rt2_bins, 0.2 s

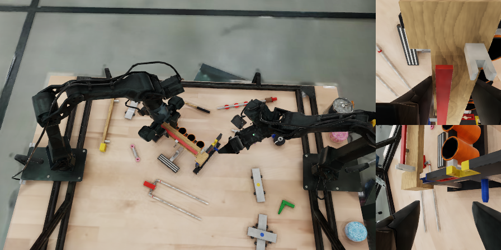R 41 -99 132, -26 77 -59, 53 -40 -75, 47. L 100 86 133, -25 -33 -91, 80 -60 0, 33. Camera -305 29 1070, 42 0 -91, 3 -100 2

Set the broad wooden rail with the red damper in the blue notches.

0 128 128 128 128 128 128 103 128 128 127 128 128 128 255
